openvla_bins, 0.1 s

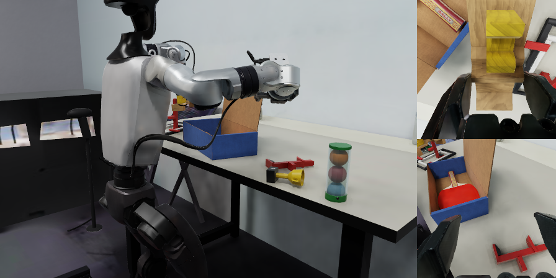R 170 -110 954, -2 14 99, 100 0 2, 73. L -85 -159 1373, 18 92 35, -89 0 45, 48. Camera 317, 0 -97 -23

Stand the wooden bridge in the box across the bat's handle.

128 128 128 128 128 128 235 135 131 119 129 142 132 10
